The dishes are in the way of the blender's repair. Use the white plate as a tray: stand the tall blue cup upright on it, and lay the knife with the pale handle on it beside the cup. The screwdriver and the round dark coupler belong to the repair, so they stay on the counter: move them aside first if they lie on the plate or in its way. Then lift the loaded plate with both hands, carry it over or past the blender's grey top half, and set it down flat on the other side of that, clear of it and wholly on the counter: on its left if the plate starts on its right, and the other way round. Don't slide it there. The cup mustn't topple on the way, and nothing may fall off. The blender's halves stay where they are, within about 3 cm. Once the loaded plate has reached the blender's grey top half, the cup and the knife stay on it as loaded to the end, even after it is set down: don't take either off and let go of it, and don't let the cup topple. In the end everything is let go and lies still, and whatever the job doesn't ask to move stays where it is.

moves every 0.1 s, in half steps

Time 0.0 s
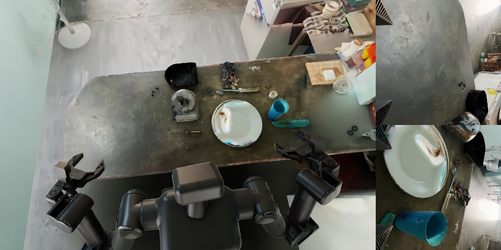C572 R603748318460559570588501548103e601756217 L387750298524559577596498471103e409758199

R497484511499496499500
R493466525499490496500
R481448557495476488488
R476440584491466484488e617400591
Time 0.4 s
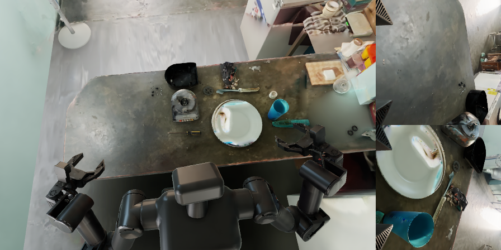C572 R602742323457562566584499555102e610751224 L387750298524559577596498471103e409758199

R470454605490456480468e608384605
R473476613488454478473
R467494619487454479464
R469500622487454477476
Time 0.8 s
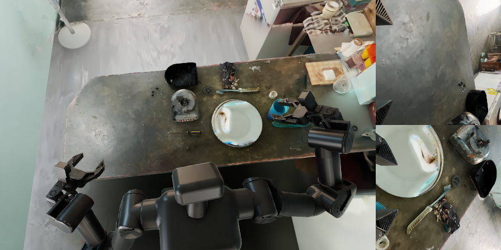C572 R593736349448574542556493582062e629722249 L387750298524559577596498471103e409758199

R471502620487454477478
R480504604486458478488
R506502570490478482493
R508522581491478478500
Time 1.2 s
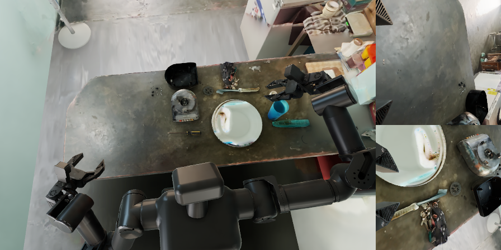C572 R588734369448582523531493595046e626684269 L387750298524559577596498471103e409758199

R486540601488464478500e395418662
R479580597484462477500
R482614581485470481500
R490630555488480487500
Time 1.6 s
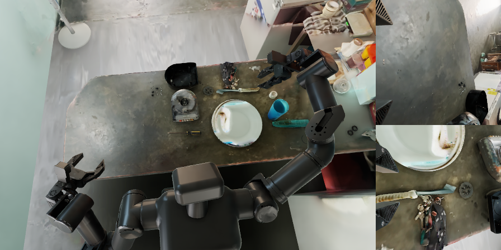C572 R584747387456590505506497600045e606680298 L387750298524559577596498471103e409758199

R489630539492484491500
R496602522495490494500
R497576511496496496500
R500536506
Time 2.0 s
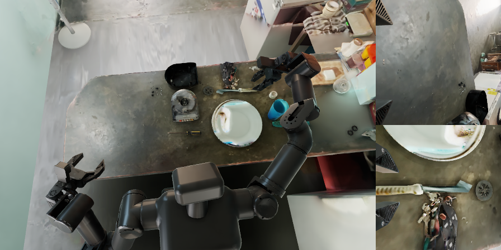C572 R583765391460592500500500600045e597693309 L387750298524559577596498471103e409758199

R499514501
hold
hold
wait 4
R500516503499498490500
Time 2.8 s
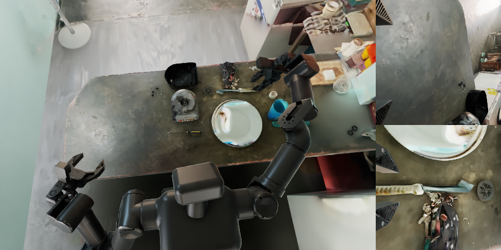C572 R583766392461592500500500600045e595694310 L387750298524559577596498471103e409758199

R500534506500498479500
R491558505500498479500
R486570502499498484500
R489560497499500490500
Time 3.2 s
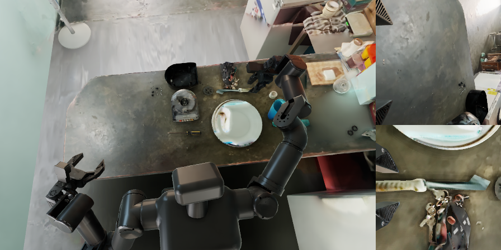C572 R581777393472596500499500600045e593694311 L387750298524559577596498471103e409758199

R492542494
R500518497499500499460
R501508499499500499460
R501500501500500500466
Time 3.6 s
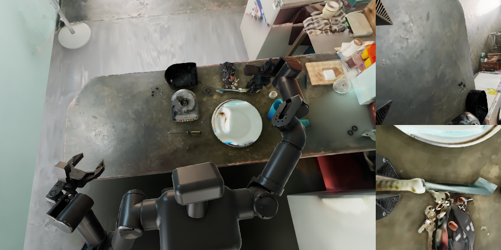C572 R580781393473596499499500600023e592696312 L387750298524559577596498471103e409758199

R501500499500500500478
R501500499500500500478
R503500500500500500478
hold
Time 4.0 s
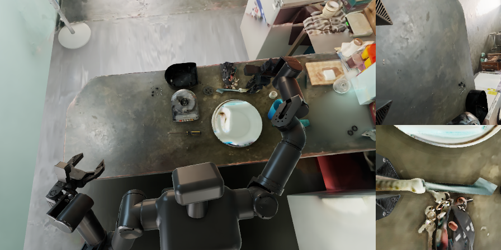C572 R581781393473596499499500600023e592696312 L387750298524559577596498471103e409758199

hold
hold
hold
R499478499
R497456497
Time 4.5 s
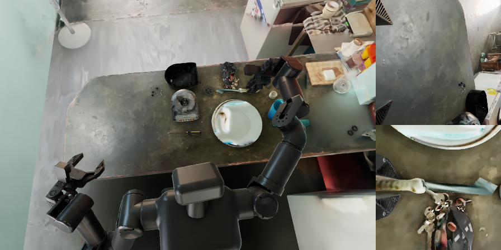C572 R580779392473596499498501600023e593693310 L387750298524559577596498471103e409758199

R498420480501506499490
R498398459501510499490
R488408424501514501490
R484434399504518502490
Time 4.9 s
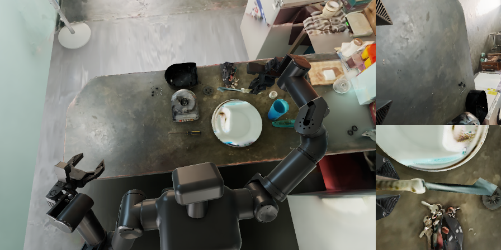C572 R579764381474597501508501600023e604677298 L387750298524559577596498471103e409758199

R483464376501520501490e593452382
R478478371501522501490e588486383
R476496374503520503490
R475506377503520503490
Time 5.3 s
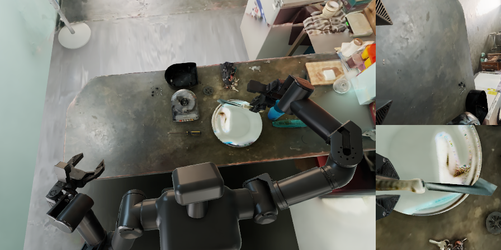C572 R577763355475597506525501597023e620673277 L387750298524559577596498471103e409758199

R483534418501514501490
R486554461
R497552484
R500540492e507524505
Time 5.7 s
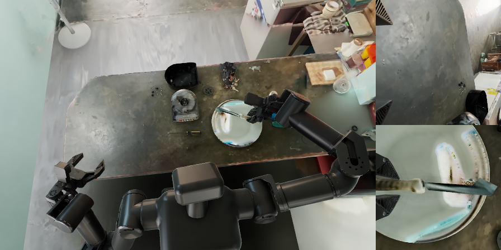C572 R575771347475596508529500596023e625678271 L387750298524559577596498471103e409758199

R501518499e504518502
R499508499
hold
hold
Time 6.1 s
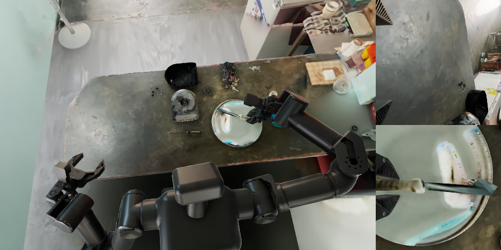C572 R575773347475596507529500596023e625680272 L387750298524559577596498471103e409758199

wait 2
R500500500500500500518
R500500500500500500518
R500500500500500500515
R500500500500500500507
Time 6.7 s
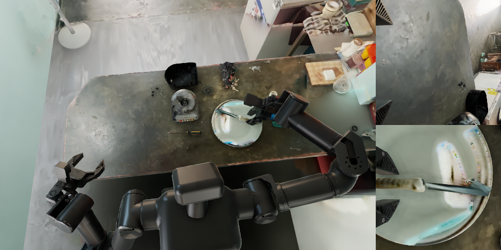C572 R575773347475596507529500596038e625680272 L387750298524559577596498471103e409758199

hold
hold
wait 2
R504480499
R506460497
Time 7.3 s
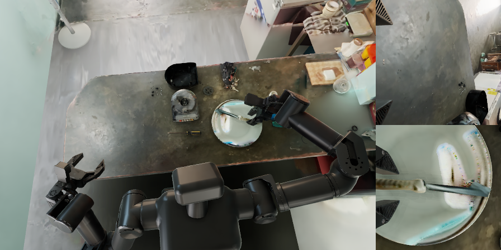C572 R575770346475597507529501596040e625680271 L387750298524559577596498471103e409758199

R510426502503502503500
R514400501
R522382504505504506500
R529378506508506509500
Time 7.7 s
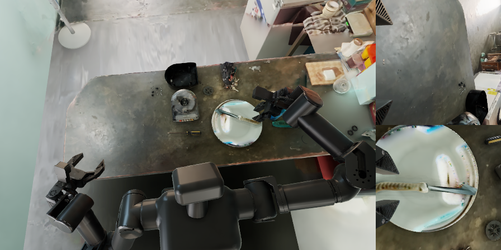C572 R579751345472596507530501595040e627680264 L387750298524559577596498471103e409758199

R549400507512512516525e532588455
R538438506511510515525e528602472
R514454504510506520519
R527454503511506515507
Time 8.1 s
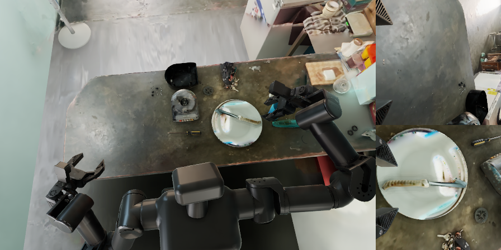C572 R585739345463592514535500594064e631689257 L387750298524559577596498471103e409758199

R572464502514516522534e496432412
R572480502513516518533
R596496497513522523524
R605500494518524535516
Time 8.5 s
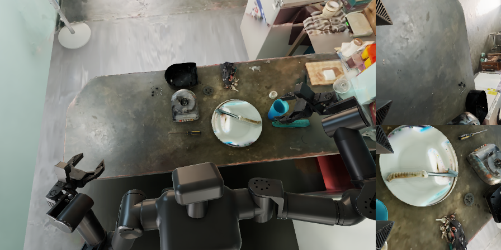C572 R599735346448581528545497589097e630681243 L387750298524559577596498471103e409758199

R638508492518532538508
R615536491517524533505
R597566491513520529500
R560568495506514519500
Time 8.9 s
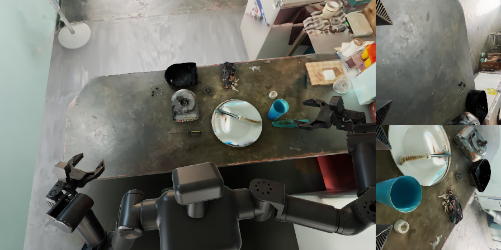C572 R619740345438564545558499582103e631684236 L387750298524559577596498471103e409758199

R534558496502508509500
R510528499
R504512499
hold
